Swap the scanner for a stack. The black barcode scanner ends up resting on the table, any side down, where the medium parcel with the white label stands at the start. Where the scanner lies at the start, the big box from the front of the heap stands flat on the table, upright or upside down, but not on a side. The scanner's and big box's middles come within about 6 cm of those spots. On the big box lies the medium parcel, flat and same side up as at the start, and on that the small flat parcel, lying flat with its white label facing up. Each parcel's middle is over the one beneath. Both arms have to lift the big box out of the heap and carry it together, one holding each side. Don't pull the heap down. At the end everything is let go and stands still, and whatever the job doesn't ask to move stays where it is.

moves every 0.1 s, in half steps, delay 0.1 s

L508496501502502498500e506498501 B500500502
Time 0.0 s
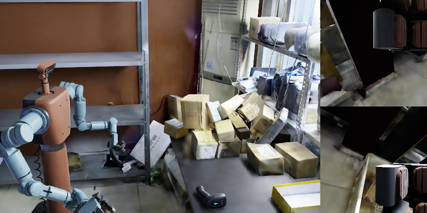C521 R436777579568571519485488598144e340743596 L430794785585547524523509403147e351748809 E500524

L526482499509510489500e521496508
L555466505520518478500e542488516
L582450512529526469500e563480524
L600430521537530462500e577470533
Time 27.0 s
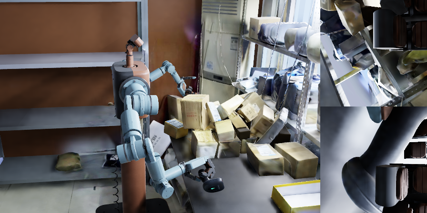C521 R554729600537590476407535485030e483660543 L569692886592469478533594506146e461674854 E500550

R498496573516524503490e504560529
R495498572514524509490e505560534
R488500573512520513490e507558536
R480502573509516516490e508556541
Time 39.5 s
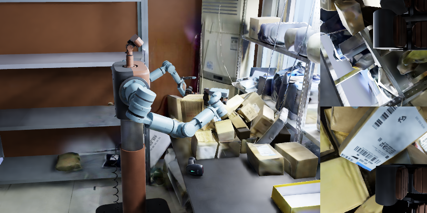C521 R579678728484599506432493427107e532675626 L569692886592469478533594506146e461674854 E500550

R495506503
R497506503
R498506502
R498506502
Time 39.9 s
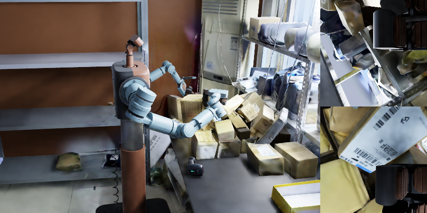C521 R579680728484599506432493427107e531677626 L569692886592469478533594506146e461674854 E500550

R498506502
R498504502
R498504502
R498504502
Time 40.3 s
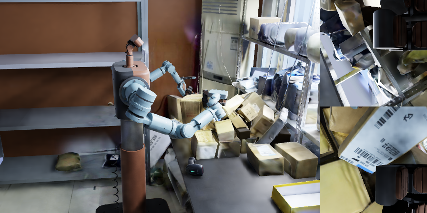C521 R578681729484599506432493427107e530677626 L569692886592469478533594506146e461674854 E500550

R498502502
R498502502
R498504502e492506509
R498504502e492506510
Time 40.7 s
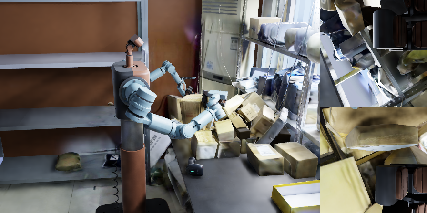C521 R578682729484599505432493427107e530678627 L569692886592469478533594506146e461674854 E500550

R497502503
R498504502
R498504502
R498502502
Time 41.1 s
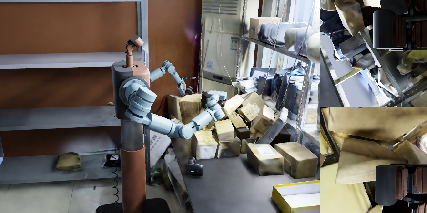C521 R577683729484599505432493427107e529679628 L569692886592469478533594506146e461674854 E500550

R498502502
hold
hold
hold
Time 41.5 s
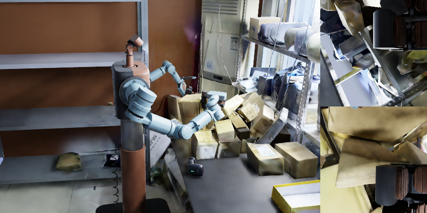C521 R577683729484599505433493427107e529679628 L569692886592469478533594506146e461674854 E500550

hold
R505490495
R510484492
R514478493
R512476492
R508484493
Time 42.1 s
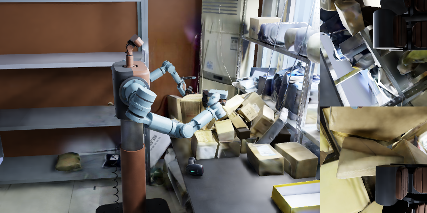C521 R579680728485599505433493427107e530677628 L569692886592469478533594506146e461674854 E500550

R508484493
R510476494
R510474492
R510476492
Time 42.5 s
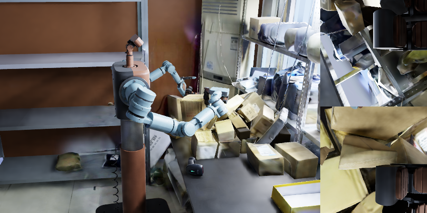C521 R580676727484599505432493427107e532675627 L569692886592469478533594506146e461674854 E500550

R509476488500500498484
R507478485500500500484
R508478483
R508478483
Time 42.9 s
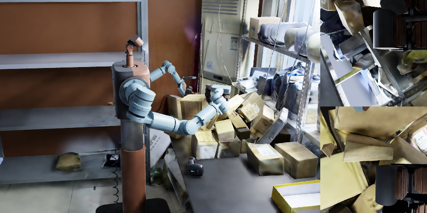C521 R582671724484599505433493427091e535672625 L569692886592469478533594506146e461674854 E500550

R506484489
R505488485500500498460
R505486478500500500460
R505486477500500500492
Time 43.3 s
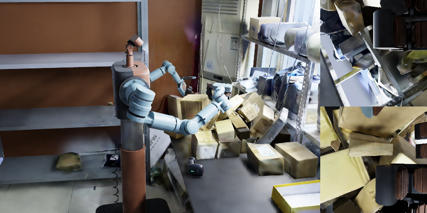C521 R583668721485599505433493426052e536670623 L569692886592469478533594506146e461674854 E500550

R505486477
R505486478
R504488482500500500460
R503492486500500500460
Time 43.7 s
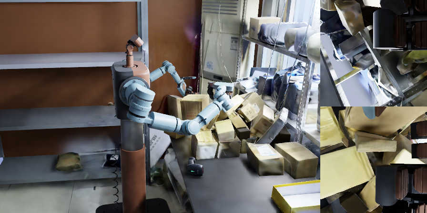C521 R584665716485599505433493426026e537670620 L569692886592469478533594506146e461674854 E500550

R502494490500500500494
R502494492
R502494492
R502496492
